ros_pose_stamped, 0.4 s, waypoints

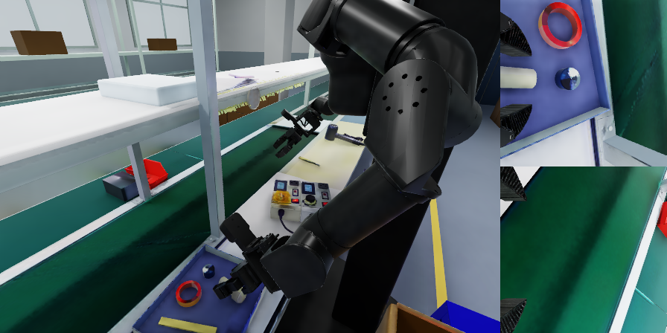R 332 -228 92, 59 37 -72, 53 -85 0, 105. L 123 453 31, 62 -8 -78, -13 -99 0, 58. Camera -151 784 595, 47 -76 -46, -85 -53 0
right_pose: {position: {x: 0.3319, y: -0.2278, z: 0.0924}, orientation: {x: -0.890, y: -0.258, z: -0.361, w: 0.105}}
right_gripper: {position: 0.1052}
left_pose: {position: {x: 0.1233, y: 0.4527, z: 0.0314}, orientation: {x: 0.941, y: -0.060, z: 0.331, w: 0.022}}
left_gripper: {position: 0.0579}

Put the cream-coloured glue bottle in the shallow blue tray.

right_pose: {position: {x: 0.3320, y: -0.2285, z: 0.0919}, orientation: {x: -0.890, y: -0.258, z: -0.360, w: 0.104}}
left_pose: {position: {x: 0.1174, y: 0.4540, z: 0.1003}, orientation: {x: 0.943, y: -0.059, z: 0.327, w: 0.021}}
left_gripper: {position: 0.0577}
